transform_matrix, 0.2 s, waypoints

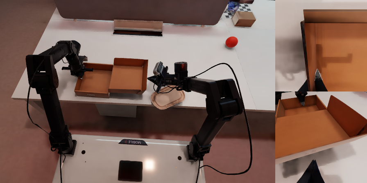R 366 -81 95, 29 87 -39, 94 -33 -3, 0. L 402 327 26, -2 0 -100, -3 -100 0, 2. Camera -147 -23 828, 50 1 -86, 4 -100 2
right matrix: 0.154 0.945 0.289 0.366 0.364 -0.326 0.872 -0.081 0.919 -0.029 -0.394 0.095; gripper: 0.000
left matrix: 0.999 -0.027 -0.016 0.402 -0.027 -1.000 -0.001 0.327 -0.016 0.002 -1.000 0.026; gripper: 0.002

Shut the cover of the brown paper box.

right matrix: 0.137 0.942 0.305 0.369 0.348 -0.334 0.876 -0.078 0.927 -0.014 -0.374 0.079
left matrix: 0.999 -0.027 -0.017 0.402 -0.027 -1.000 -0.002 0.326 -0.017 0.002 -1.000 0.026; gripper: 0.000
